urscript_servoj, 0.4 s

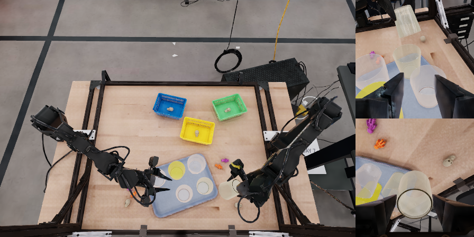R joints 47 77 54 -40 13 9, -201 -217 134, -16 47 -87, -83 -54 -14, 62. L joints -34 91 49 15 -24 -5, -193 50 172, -11 -90 -41, -98 17 -11, 26. Camera -302 16 1030, 41 0 -91, 0 -100 1
servoj([0.8128, 1.3379, 0.9379, -0.7036, 0.2199, 0.1567]) # right
rq_move(56) # right
servoj([-0.5866, 1.5845, 0.8620, 0.2576, -0.4181, -0.0887]) # left
rq_move(173) # left

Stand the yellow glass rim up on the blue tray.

servoj([0.8356, 1.2843, 0.8339, -0.4662, 0.3461, 0.1991]) # right
rq_move(188) # right
servoj([-0.5835, 1.6328, 0.8140, 0.4934, -0.4529, -0.0665]) # left
rq_move(170) # left
